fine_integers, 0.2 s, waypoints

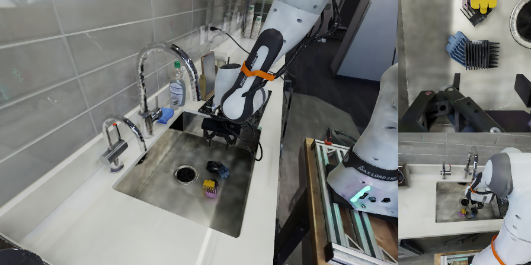R 462 -51 146, -1 0 -100, 100 8 -1, 70. Camera 337 568 688, 26 -75 -60, -93 -37 5
46248,-5106,14623,-21194,-23056,81,6975

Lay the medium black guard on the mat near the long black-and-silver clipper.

46309,-5247,13496,-20865,-23017,-184,6944
